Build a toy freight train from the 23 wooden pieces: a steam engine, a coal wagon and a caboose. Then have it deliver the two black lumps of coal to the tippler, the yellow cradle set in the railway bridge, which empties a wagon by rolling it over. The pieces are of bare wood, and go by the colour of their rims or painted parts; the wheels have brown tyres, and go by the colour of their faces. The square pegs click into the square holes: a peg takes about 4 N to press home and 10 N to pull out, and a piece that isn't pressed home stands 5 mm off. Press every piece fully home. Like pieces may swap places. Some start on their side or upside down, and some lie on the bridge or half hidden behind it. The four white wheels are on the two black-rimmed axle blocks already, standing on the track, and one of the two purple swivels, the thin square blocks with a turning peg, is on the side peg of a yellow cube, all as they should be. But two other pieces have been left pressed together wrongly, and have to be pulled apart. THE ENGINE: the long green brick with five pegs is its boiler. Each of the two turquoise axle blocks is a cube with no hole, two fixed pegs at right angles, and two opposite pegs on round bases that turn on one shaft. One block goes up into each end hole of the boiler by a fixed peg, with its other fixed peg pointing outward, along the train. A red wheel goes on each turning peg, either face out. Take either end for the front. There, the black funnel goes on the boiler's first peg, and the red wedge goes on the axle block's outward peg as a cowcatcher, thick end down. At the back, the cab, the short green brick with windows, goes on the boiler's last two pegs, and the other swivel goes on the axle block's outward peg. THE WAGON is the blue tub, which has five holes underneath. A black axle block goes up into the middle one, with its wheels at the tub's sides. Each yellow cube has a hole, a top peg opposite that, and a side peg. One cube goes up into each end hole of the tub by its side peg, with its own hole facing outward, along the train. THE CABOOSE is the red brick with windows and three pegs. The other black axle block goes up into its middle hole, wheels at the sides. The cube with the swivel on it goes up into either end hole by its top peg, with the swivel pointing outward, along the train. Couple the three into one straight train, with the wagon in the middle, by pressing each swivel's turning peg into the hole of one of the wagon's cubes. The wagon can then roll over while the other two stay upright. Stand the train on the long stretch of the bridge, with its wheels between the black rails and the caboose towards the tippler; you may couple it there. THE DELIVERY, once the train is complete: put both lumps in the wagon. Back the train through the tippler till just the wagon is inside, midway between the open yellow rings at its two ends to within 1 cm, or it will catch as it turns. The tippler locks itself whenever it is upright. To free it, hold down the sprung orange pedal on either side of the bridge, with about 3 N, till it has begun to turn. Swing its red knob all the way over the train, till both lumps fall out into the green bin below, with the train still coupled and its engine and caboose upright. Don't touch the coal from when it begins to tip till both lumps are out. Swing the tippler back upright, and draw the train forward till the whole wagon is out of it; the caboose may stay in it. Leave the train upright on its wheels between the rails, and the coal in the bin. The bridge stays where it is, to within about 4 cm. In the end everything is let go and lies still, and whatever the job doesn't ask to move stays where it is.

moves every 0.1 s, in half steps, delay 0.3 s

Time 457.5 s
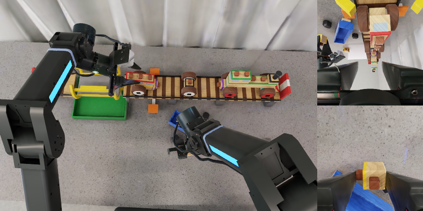C571 R527699281494600500402494482043 L484663330582557500503496600046

R472446541501502530490 L515474487503502495500
R472446544504502530490 L515474487503502495500
R472444544504500530490 L517474486504502492500
R469442544503500532490 L515476487504502492500
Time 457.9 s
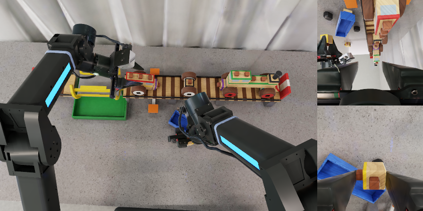C571 R523691288478598501403479485043 L486658328585553500504494600046

R470446543504500530490 L515478490503502495500
R470444543503502532490 L515476490503500495500
R467442545503502534490 L515476487503500495500
R469446544503502532490 L512476490503502495500
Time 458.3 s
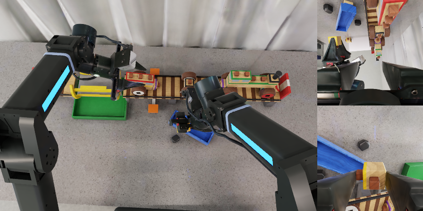C571 R518681297461592504408462488043 L488654325587550501504491600046

R469446541503502532490 L515478490503502495500
R470442546503502534490 L515480487502502493500
R472446544503502532490 L515480490503502495500
R472448541503502529490 L516482492503502495500
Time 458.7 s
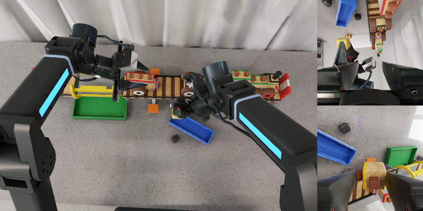C571 R514672305445583507417446489043 L490650323588548501505489599046

R472450539503502529490 L516486492
R475452536503502526490 L518488493502500496500
R480462529504500520490 L512490495
R482468523504500517490 L512492498502500496500
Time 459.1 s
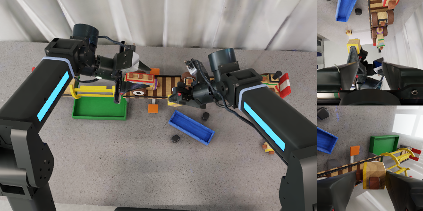C571 R510663312432572509427432491043 L492647321589546501505488599046

R484472521503500516490 L514496498
R485474520504500515490 L516498497
R486476517505498512490 L514498498
R487478516505498512490 L511496501
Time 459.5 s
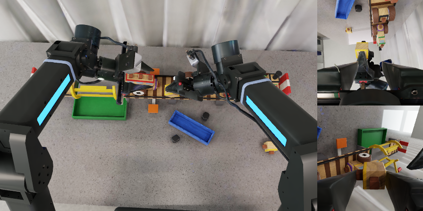C571 R507658317425565511434425492043 L494646320590544501505487599046

R489478515503498510490 L510496500
R490480516503500510490 L510498500503500497500
R489480515503500510490 L510498500
R491484510505498509490 L508498501
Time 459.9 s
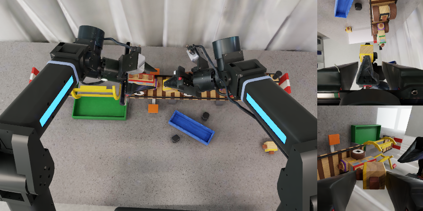C571 R506656319422561512438422492043 L496646319590544501505487599046

R494488508505498506490 L506496501
R495490507504498505490 L503496500
R494492505 L503496500
R494492505 L503496500
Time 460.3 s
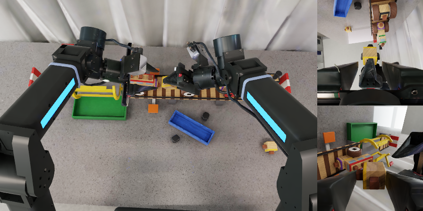C571 R505654321419558513441420493043 L497646319590543502505486599046

R494490505504496505490
R494492502
R498496501
hold
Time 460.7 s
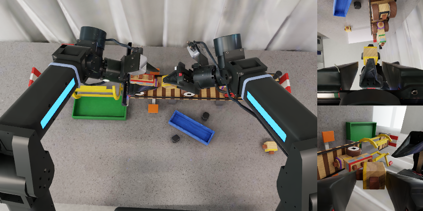C571 R505653321419557513442419493043 L498645319590543502505486599046

hold
L514506501
L524510504498500501500
L524510504
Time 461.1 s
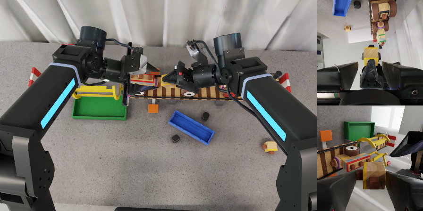C571 R504653321418556512443418491043 L498645319590543502505486599046

L517514504
L514516507
L512518505
L514520504
